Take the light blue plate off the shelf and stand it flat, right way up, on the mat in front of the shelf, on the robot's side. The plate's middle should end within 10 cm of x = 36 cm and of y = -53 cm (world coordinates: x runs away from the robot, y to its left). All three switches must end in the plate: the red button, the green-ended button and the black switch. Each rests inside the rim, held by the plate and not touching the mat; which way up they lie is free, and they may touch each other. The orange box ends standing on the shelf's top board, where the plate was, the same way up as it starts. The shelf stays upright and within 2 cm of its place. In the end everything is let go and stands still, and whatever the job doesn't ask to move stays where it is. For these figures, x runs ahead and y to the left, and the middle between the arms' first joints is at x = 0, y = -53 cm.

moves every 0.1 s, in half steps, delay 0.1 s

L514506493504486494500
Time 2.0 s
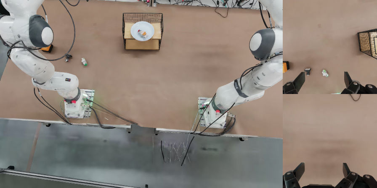C572 R645702468504600495600496500084e641635352 L405699476496600495598503480083e383634363

L530512488505472488500
L552520474508464485500
L570524461510464484500
L579524447508468485500
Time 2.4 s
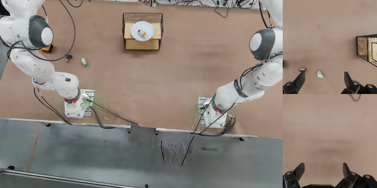C572 R645702468504600495600496500084e641635352 L409702476500600497600499492083e383634362

L584524440509470487500
L581524439507474487500
L581524442507476487500
L577526444507472487460
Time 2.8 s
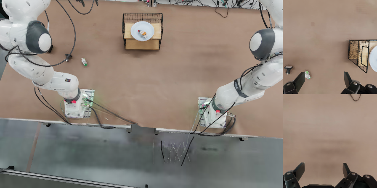C572 R645702468504600495600496500084e641635352 L421707470506600501600494505083e384632355

L576526446508468485460
L576526446510466484460
L576526446510464484464
L575524445510464484480
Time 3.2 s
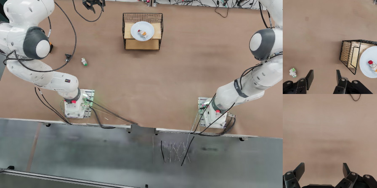C572 R645702468504600495600496500084e641635352 L433712465511599505598488518046e384631350

L575524445509464482488
L573522446509464482500
L572522446509464482500
L570522447510464484500
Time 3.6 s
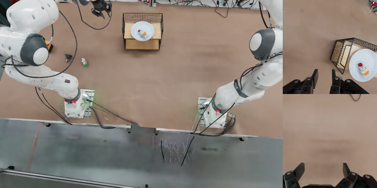C572 R645702468504600495600496500084e641635352 L445716459516598512592480534030e384631344

L572522446510464484500
L572522446510462484500
L571522449509462482500
L569522450509464482500
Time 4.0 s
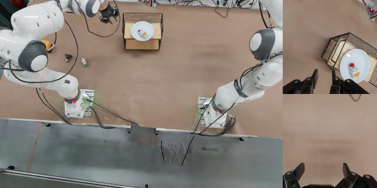C572 R645702468504600495600496500084e641635352 L457721453520596519584473548030e385631340

L567522451507464483500
L567522451508466485500
L568522453506468486500
L568524457507470487500
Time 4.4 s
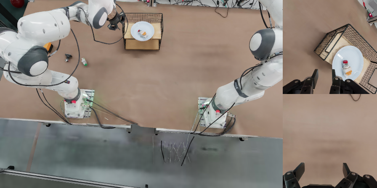C572 R645702468504600495600496500084e641635352 L469726447523594526572465560030e387631337

L564526463507470487500
L562532471510468488500
L562540480510466488500
L541532493507474492500
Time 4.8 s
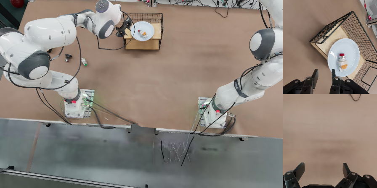C572 R645702468504600495600496500084e641635352 L481730439525591533560458568030e389632336

L537536502506476490500
L532534511507478492500
L532536511507478492500
L526526507504484494500
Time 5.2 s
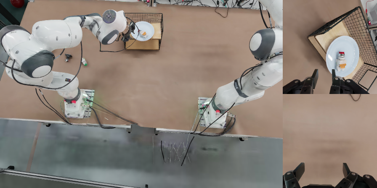C572 R645702468504600495600496500084e641635352 L487736438524589539549454574030e393632339

L520524513502490495500
L513518518503496496500
L512516521
L516516519
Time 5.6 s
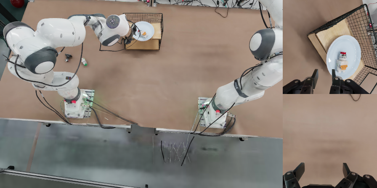C572 R645702468504600495600496500084e641635352 L489740438524588541545452575030e395632343

L518514518
L520512517
L520512517
L517510516
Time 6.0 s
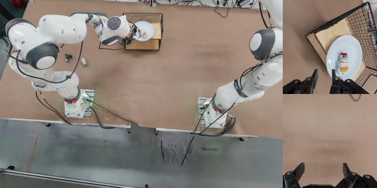C572 R645702468504600495600496500084e641635352 L490743439523588542546452575030e395633348

L516504514
L514500511
L512494510
L511492508
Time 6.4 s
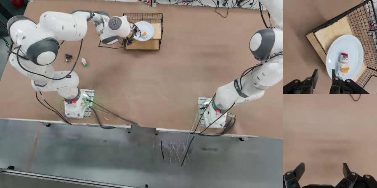C572 R645702468504600495600496500084e641635352 L490745440524588541545452575030e395633351

L509492509
L508492507
L508494507
L508494507
L508494507
L506494508
L506494508
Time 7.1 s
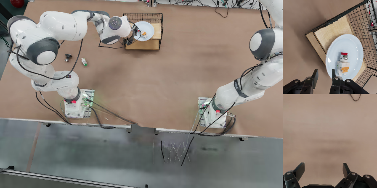C572 R645702468504600495600496500084e641635352 L491745440524588541545452575030e395633352

L506494508
L505494506
L507496505
L507496505
L505496506
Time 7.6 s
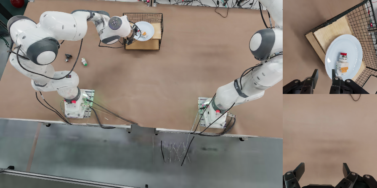C572 R645702468504600495600496500084e641635352 L491745441524588542545452575030e395633352

L505496506
L505496506
L504496504
L504496504
L504498504
L504498504
L504498503
L504498503
L504498503
L504504504
L504510507
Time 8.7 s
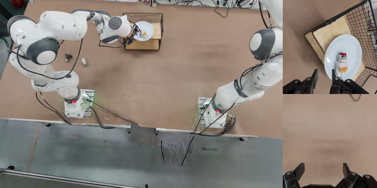C572 R645702468504600495600496500084e641635352 L491744441524588542545452575030e395633352

L504512507
L504514509
L504516509
L506514508
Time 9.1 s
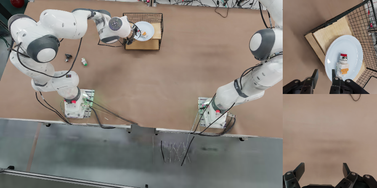C572 R645702468504600495600496500084e641635352 L491746442524587542545451575030e394633355

L507514510
L505516511
L504514512
L504516512
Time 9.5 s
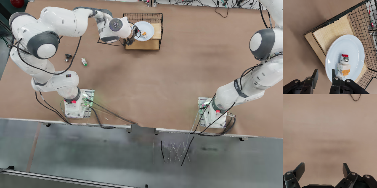C572 R645702468504600495600496500084e641635352 L491749442524587542545451575030e394634359

L505516511
L506514508
L508514507
L510516506
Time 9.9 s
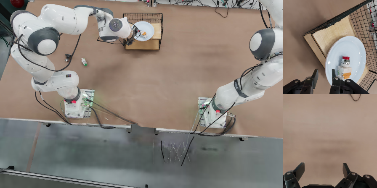C572 R645702468504600495600496500084e641635352 L491751444524587542545451575030e393635363

L510514506
L510516506
L511516508
L511516508
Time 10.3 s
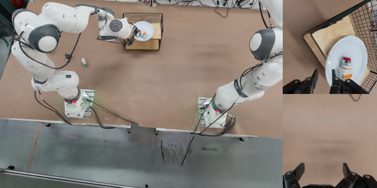C572 R645702468504600495600496500084e641635352 L491753445525587542545451575030e393636366

L511516508
L511518508
L509516509
L509516509
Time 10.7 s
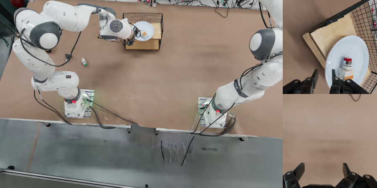C572 R645702468504600495600496500084e641635352 L492755446525587542544451575030e393637370

L509518509e516508514
L509516509e516508510
L509510504
L510504502
